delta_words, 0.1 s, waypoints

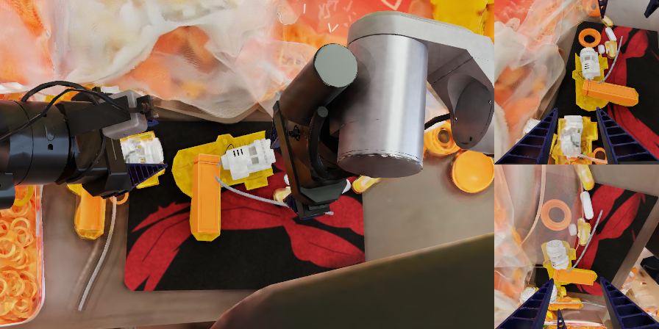R 43 788 130, -17 99 -4, 23 0 -97, 65. L -113 817 169, 68 72 16, 23 0 -97, 54. Camera 915, 0 98 17, 100 0 0

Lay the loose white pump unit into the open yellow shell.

done
